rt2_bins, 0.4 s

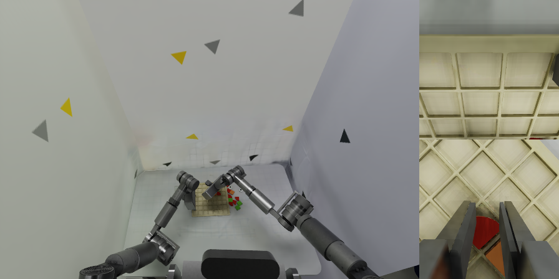R 580 92 35, 27 32 -91, 77 -63 1, 14. L 511 177 18, 2 -14 -99, 99 10 0, 80. Camera -55 51 1262, 64 3 -76, 4 -100 -1

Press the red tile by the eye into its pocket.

0 127 129 124 128 128 128 252 128 128 128 128 128 128 0
